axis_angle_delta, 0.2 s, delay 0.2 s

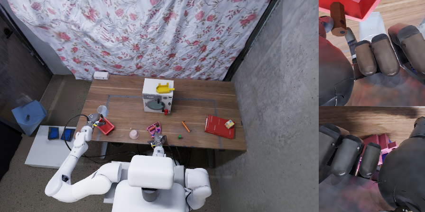R 366 45 14, 10 30 -95, -86 50 7, 73, tips -74 -120 233, -73 -208 232, -25 -141 141, -5 -144 132, 11 -151 128. L 451 454 113, 12 -17 -98, 83 55 1, 18, tips -67 150 214, -69 181 219, -35 149 125, -21 153 116, -2 162 108. Camera -126 -21 1383, 52 2 -86, 7 -100 2

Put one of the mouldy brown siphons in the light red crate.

right position: -0.3 -0.1 -0.5; rotation: -0.16 0.99 0.04 1.0; gripper: 7.6; thumb: 0.0 0.0 0.0; index: 0.0 0.0 0.0
left position: -0.1 1.6 -6.0; rotation: 0.01 -0.04 1.00 3.0; gripper: 0.0; thumb: 0.0 0.0 0.0; index: 0.0 0.0 0.0
